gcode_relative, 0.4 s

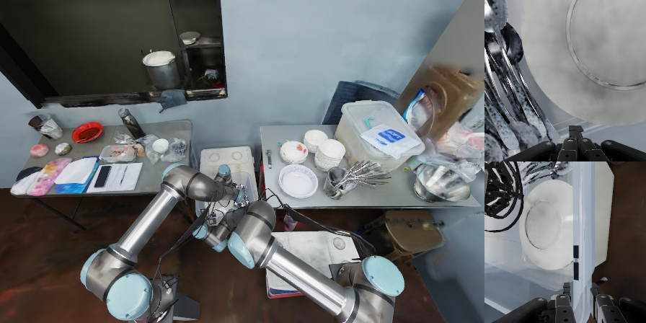R 464 263 -279, 58 6 -81, -81 -9 -58, 23. L 723 110 -370, 17 -4 -99, 25 97 1, 0. Camera -97 50 971, 62 -3 -78, -7 -100 -1

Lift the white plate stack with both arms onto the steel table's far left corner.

T1 G91 G1 X0.0 Y0.0 Z0.0 A0.0 B0.0 C0.0 S0.0
T2 G91 G1 X0.0 Y0.0 Z-0.5 A0.0 B0.0 C0.0 S0.5
